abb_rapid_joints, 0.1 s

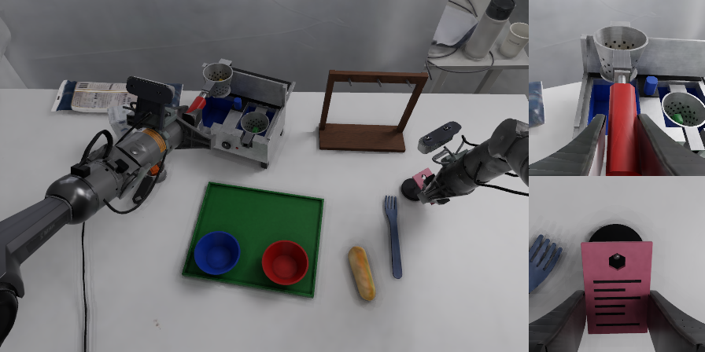R joints 3 118 -83 12 50 -49, 435 -350 54, 23 14 -96, 50 -87 -1, 41. L joints -17 108 -72 28 -9 -29, 525 118 171, 85 -33 -42, -35 -93 2, 19. Camera 39 -18 722, 54 0 -84, 0 -100 0
T_ROB_R: MoveAbsJ [3.3,117.9,-82.6,11.7,50.0,-49.1], vmax, fine, tool0;
T_ROB_R: g_MoveTo 41.4;
T_ROB_L: MoveAbsJ [-17.0,108.2,-72.4,27.7,-8.7,-28.7], vmax, fine, tool0;
T_ROB_L: g_MoveTo 18.6;

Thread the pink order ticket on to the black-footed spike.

T_ROB_R: MoveAbsJ [3.4,118.2,-81.6,12.3,48.2,-50.0], vmax, fine, tool0;
T_ROB_R: g_MoveTo 35.5;
T_ROB_L: MoveAbsJ [-17.1,109.8,-68.1,14.4,-16.2,-15.3], vmax, fine, tool0;
T_ROB_L: g_MoveTo 0.0;
